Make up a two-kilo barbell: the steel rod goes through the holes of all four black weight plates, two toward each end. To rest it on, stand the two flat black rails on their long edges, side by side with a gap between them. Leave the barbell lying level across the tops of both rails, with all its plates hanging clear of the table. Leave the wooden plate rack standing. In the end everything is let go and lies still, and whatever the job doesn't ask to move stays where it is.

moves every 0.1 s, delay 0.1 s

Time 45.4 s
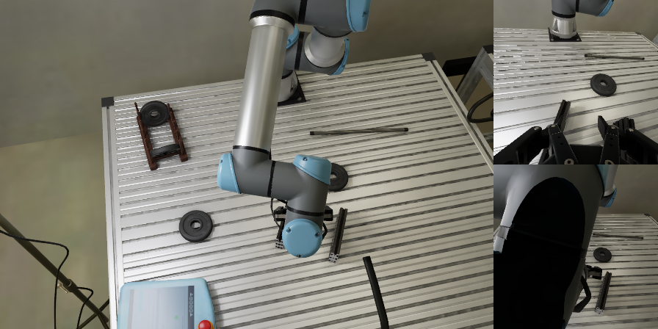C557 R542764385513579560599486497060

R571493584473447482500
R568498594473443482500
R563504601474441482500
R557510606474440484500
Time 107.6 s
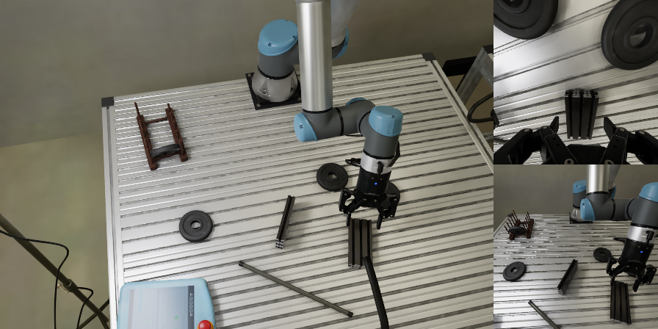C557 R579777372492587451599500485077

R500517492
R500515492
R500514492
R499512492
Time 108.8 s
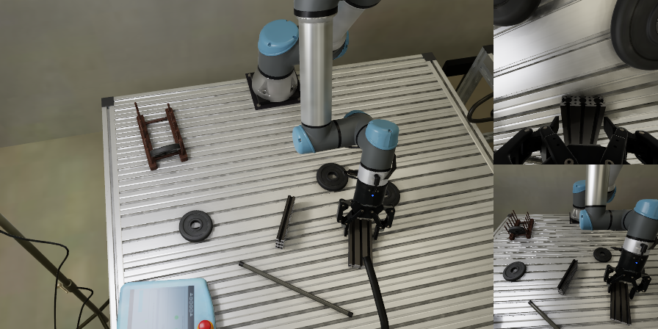C557 R579785369492587451599500485069

R500500499500500500489
R500500499500500500489
R500500500500500500489
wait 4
R500492501509500499490
R500485501517500498490
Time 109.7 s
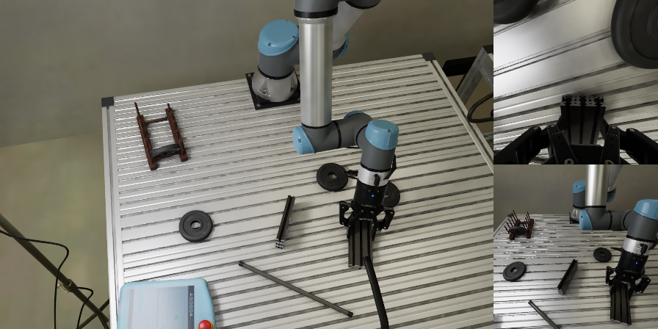C557 R579785369492587451599500485062

R500478502524500497490
R501472502528500496490
R501470503531500495490
R501469503532500495490
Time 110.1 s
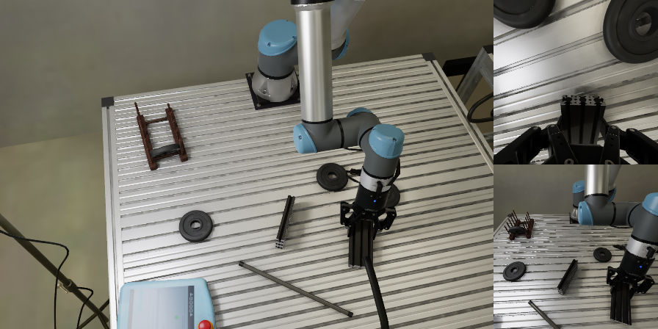C557 R579781369494594467599501485062

R501469503533500495490
R501469504533500495490
R500470504533500495490
R500471504533500495490
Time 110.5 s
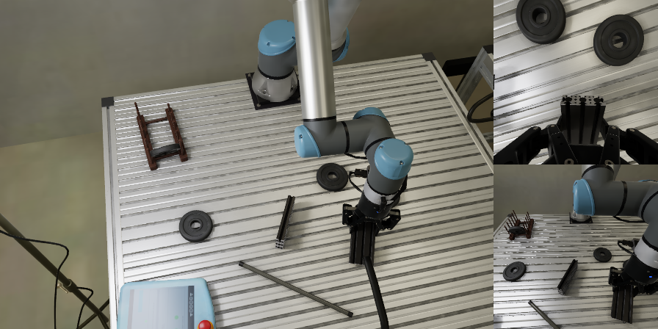C557 R579775370499600493599500485062

R500475504534500496490
R501477504534500496490
R501480503534500496490
R501482503534501496490
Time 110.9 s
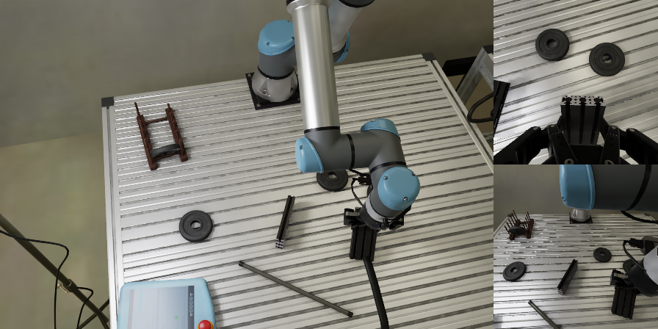C557 R579769370503598522599500486062

R501485503533501495490
R500487503533501495490
R500489503533500495490
R500491503533500495490
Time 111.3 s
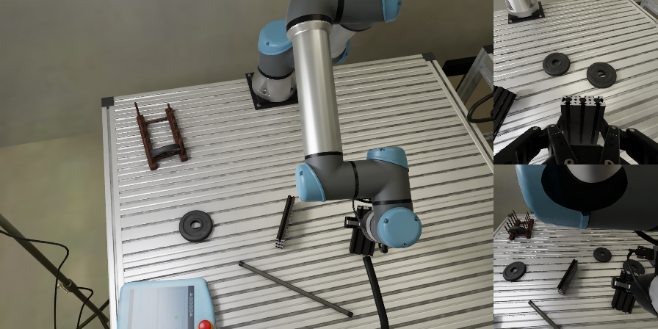C557 R579766371507588548599500485062

R501493502534500495490
R501495502534500495490
R501497502534500496490
R500498502534500496490
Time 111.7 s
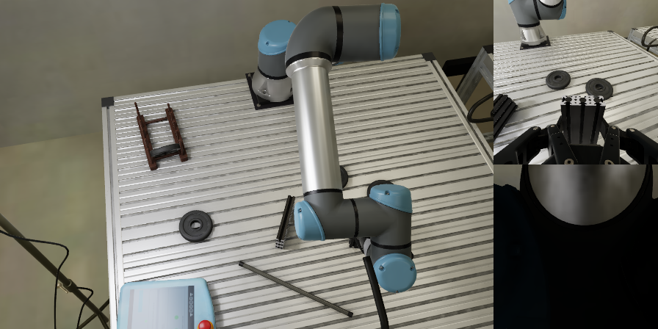C557 R580764372510570570599500485062

R500499502525500497490
R500500501517500498490
R500501501510500499490
R500501500505500499490
